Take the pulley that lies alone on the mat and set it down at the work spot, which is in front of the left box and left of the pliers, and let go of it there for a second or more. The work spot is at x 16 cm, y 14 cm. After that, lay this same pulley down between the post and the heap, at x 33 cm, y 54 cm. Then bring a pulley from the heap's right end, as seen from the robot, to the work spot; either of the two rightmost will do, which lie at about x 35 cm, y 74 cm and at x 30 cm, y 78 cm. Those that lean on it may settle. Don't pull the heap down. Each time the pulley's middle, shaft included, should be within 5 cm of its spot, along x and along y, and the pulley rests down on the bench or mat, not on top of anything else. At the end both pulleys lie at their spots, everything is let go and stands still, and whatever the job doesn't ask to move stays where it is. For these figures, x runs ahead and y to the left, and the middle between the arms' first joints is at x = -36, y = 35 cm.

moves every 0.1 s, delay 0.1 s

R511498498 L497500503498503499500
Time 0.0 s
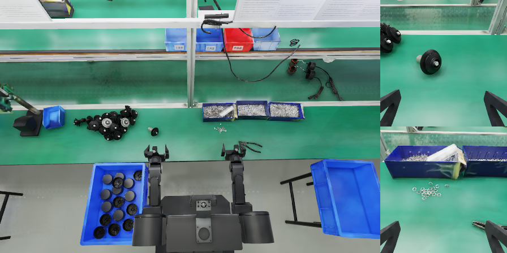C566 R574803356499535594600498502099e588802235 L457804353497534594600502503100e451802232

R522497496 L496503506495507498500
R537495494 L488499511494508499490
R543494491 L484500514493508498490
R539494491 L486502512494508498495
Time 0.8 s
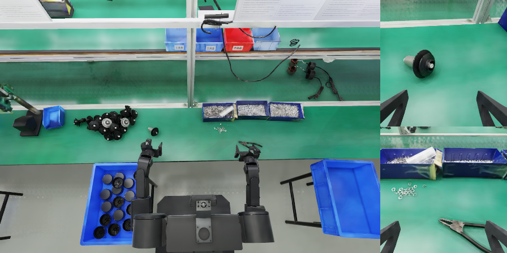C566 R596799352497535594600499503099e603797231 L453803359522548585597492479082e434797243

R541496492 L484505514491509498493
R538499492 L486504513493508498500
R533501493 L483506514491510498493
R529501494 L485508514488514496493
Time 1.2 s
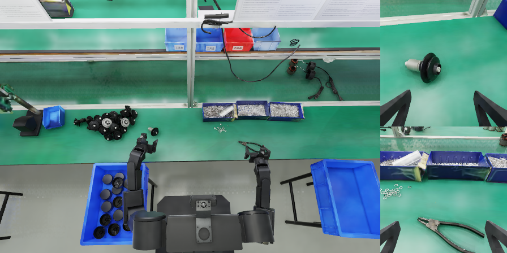C566 R609796350497534594600498503099e612792228 L448803364536555576593486466073e424791252

R519502496 L479508519488513498489
R512503498 L480507517489511498493
R504504499 L487510510491507498500
R503504498 L490511507492505498494
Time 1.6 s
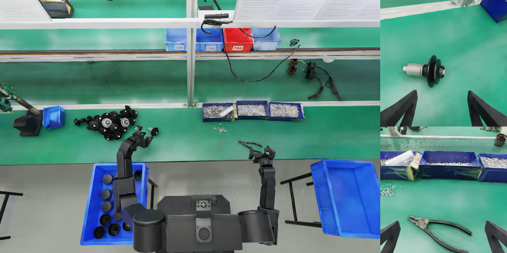C566 R614795349498534594600498503099e615790227 L442803370551561560584477452060e415782265

R503504498 L493509505492506498493
R503504498 L491506507494505499500
R503503499 L491504506495505499500
R502501500 L494506503495504499500
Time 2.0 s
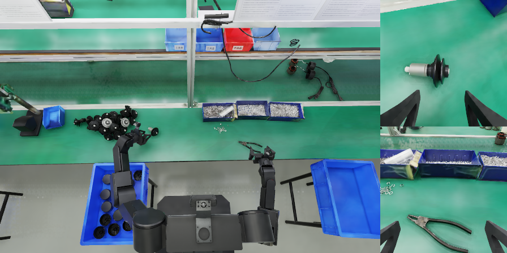C566 R615796349498535594600498503099e615790227 L440804372558564550579471446053e413777272

L494505504495503499500
L494504504495504499500
L493503505496504499500
L495503502497501499500
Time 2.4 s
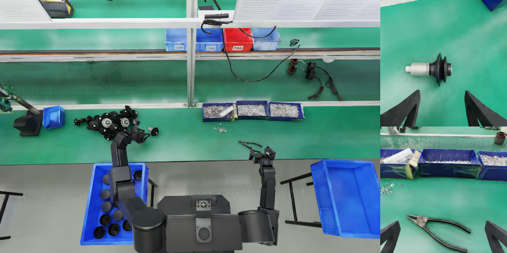C566 R615796349498535594600498503099e615790227 L439805374561566544576467443053e412773277

L496505499
L499505497
L499504497
L499504497
L499504497
L499503498
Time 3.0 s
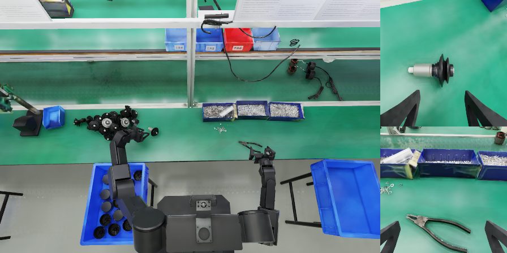C566 R615796349498535594600498502099e615790227 L438805375562566542575466443053e412771279

L500502499
hold
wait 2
L507509503500501500495
L513516505500501500495
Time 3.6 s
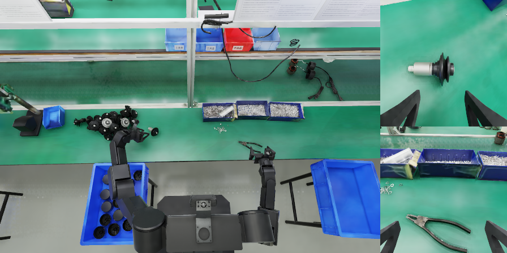C566 R615796349498535594600498502099e615790227 L438806375562566542575466443052e412771279

L511515504
L517509506
L516508508
L517509507
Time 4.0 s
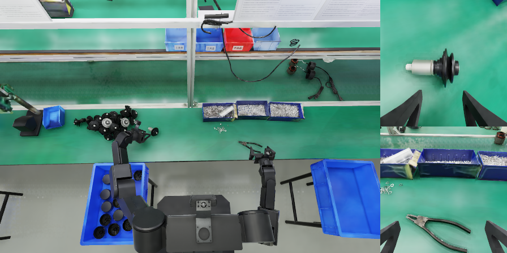C566 R615796349498535594600498502099e615790227 L439812375562567542575466444048e414772281

L515509505
L511505504
L510502505
L511502506
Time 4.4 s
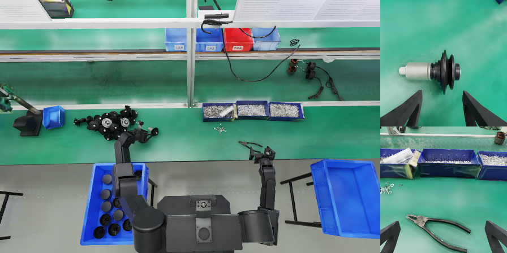C566 R615796349498535594600498502099e615790227 L442815376562567541575465444048e415772282

L513503506
L514504506
L513504506
L511501505
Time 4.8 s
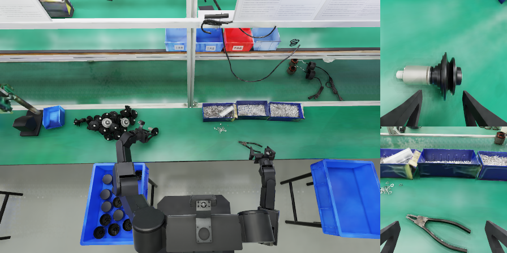C566 R615796349498535594600498502099e615790227 L444817378562567542575465444048e416772284

L509500503
L507499503
L507499503
L507499503
L507499503
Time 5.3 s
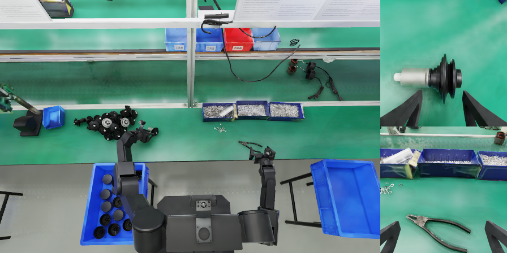C566 R615796349498535594600498502099e615790227 L445817378562567541575465444048e417772284

L506498503
L503499501
hold
hold
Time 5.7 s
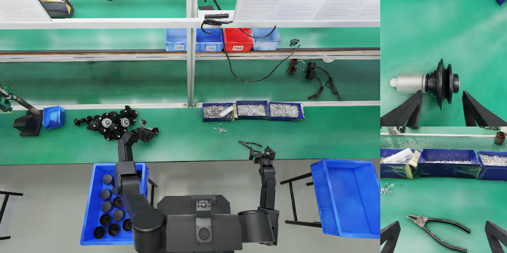C566 R615796349498535594600498502099e615790227 L446817379562566541575465443048e418772285

hold
L501500500500501500460
L501500500500501500460
L500500501500500500468
L500502499500500500478
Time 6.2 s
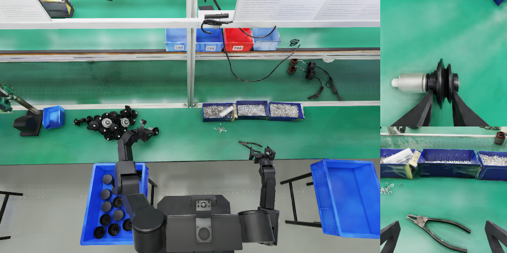C566 R615796349498535594600498502099e615790227 L446816379563566541574466442020e418772285

L499503498499500500484
L499503498499500500484
L499502499500500500484
L499502499
L498502499
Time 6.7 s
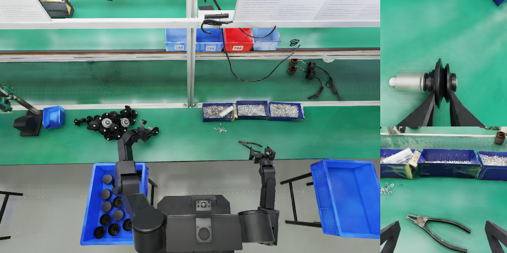C566 R615796349498535594600498502099e615790227 L447816379563566541574466442017e418772285

L498503499
L498503499
L499503499
L499502498
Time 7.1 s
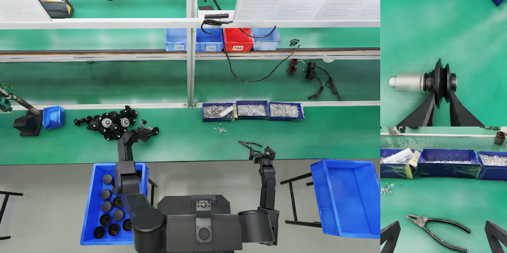C566 R615796349498535594600498502099e615790227 L447816379563565541574466442017e418772285

L499502498
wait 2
L503488500
L508476499
L526467496502503499490
L542459496505506498490
L550466499507507497490
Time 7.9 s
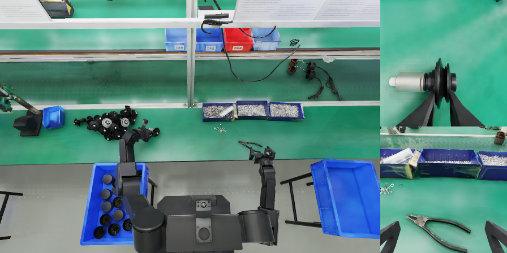C566 R615796349498535594600498502099e615790227 L451812377561570536575464444017e419774283

L548477498506507497490
L541489494503505498490
L528493495503504499490
L530493494503505499490
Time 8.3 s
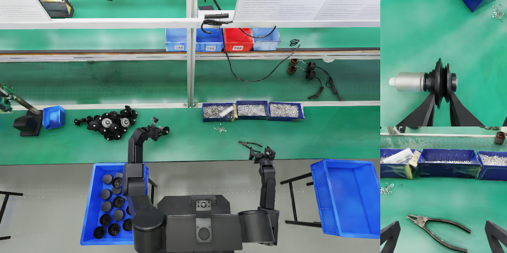C566 R615796349498535594600498502099e615790227 L465807377565567535570464439017e424778284

L533492495503505499490
L542492494503506499490
L532492495502504499490
L530491495503504499490
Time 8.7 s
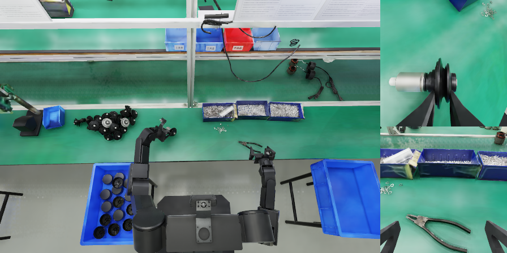C566 R615796349498535594600498502099e615790227 L479807375567567531566464434017e430781285

L532492494503504499490e508503502
L542492492502506498490e513504504
L533492493503506498490
L531490495503504498490
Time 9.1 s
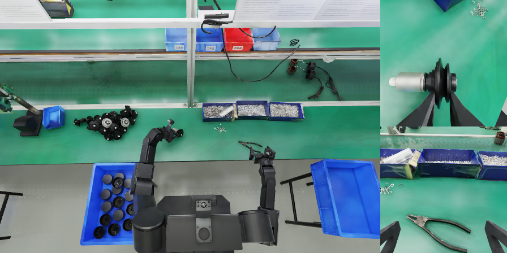C566 R615796349498535594600498502099e615790227 L490808373568568528563464431017e434782286

L532492495502504499490
L542491493502506498490
L533491495503505498490
L529490496503504498490
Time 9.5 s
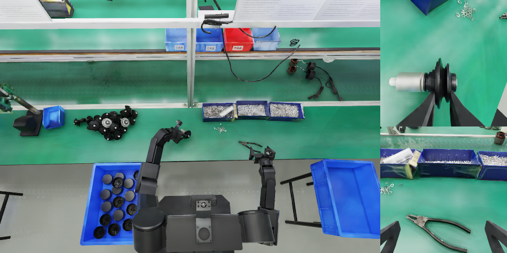C566 R615796349498535594600498502099e615790227 L503808371570568524559464428017e440784288

L531491496503504499490
L540490494503505498490
L534488496503504497490
L530488497503504498490
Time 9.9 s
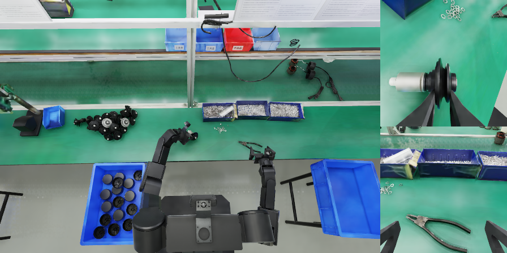C566 R615796349498535594600498502099e615790227 L514809368571568520556464425017e447785289

L531489498502504499490
L540488498502505498490
L532486500503504498490
L528489499502503498490
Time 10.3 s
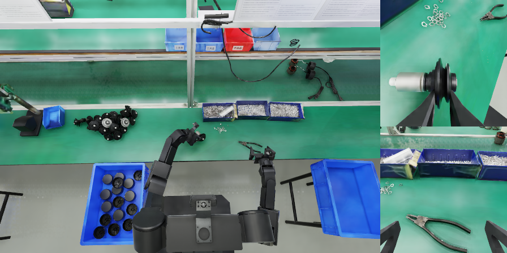C566 R615796349498535594600498502099e615790227 L527808367572567517551464422017e453785292

L530492499502503499490
L538492497502505498490e518492513
L532488498502504497490e513492512
L527490499501504499490
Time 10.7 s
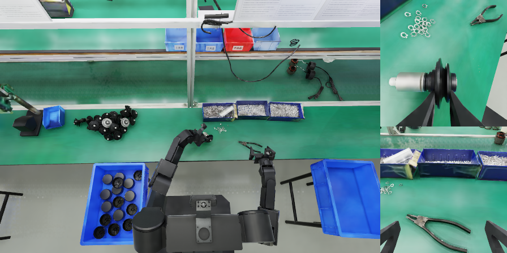C566 R615796349498535594600498502099e615790227 L537809365573567514548465420017e459785294

L530491499501504498490
L541490497501505498490
L532489498502504498490
L528494499502503498490
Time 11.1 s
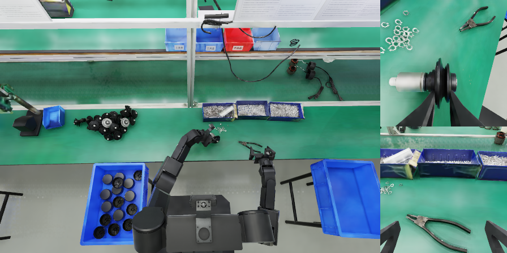C566 R615796349498535594600498502099e615790227 L550809363573567509543464417017e466782298

L527500501e512488513
L530502499500503499490e514486515
L527497497501504499490
L519498501
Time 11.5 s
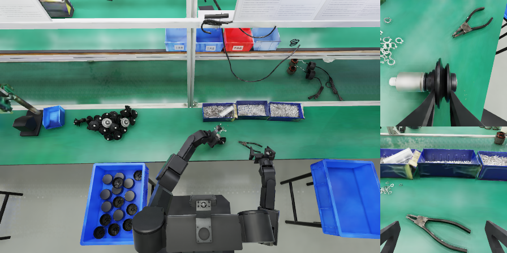C566 R615796349498535594600498502099e615790227 L560812363573567508541465416017e471778302

L513502501
L509504503e503490510
L509500503e502488511
L506497504
